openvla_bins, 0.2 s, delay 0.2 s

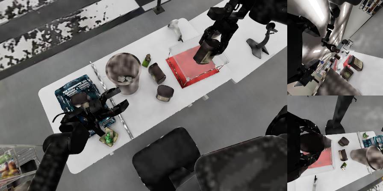R 324 -226 764, -24 58 78, -37 -79 48, 65. L -75 -7 652, 86 -49 15, -42 -50 76, 96. Camera 956, 0 -30 -95

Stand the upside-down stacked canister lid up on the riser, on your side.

140 123 132 136 132 126 131 121 134 126 128 128 128 255
